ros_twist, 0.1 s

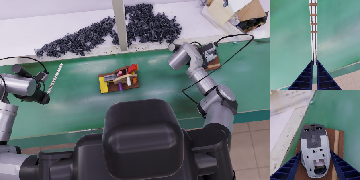R 446 -434 36, 21 -67 -71, -95 -30 0, 75. L 293 422 97, -2 2 -100, -46 -89 -1, 11. Camera 82 -11 1159, 20 -2 -98, -11 -99 0

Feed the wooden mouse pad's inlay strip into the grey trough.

right_twist: {linear: {x: -0.004, y: -0.015, z: -0.002}, angular: {x: 0.00, y: 0.00, z: 0.00}}
right_gripper: {position: 0.034}
left_twist: {linear: {x: 0.055, y: -0.075, z: 0.017}, angular: {x: 0.01, y: 0.02, z: -0.71}}
left_gripper: {position: 0.000}
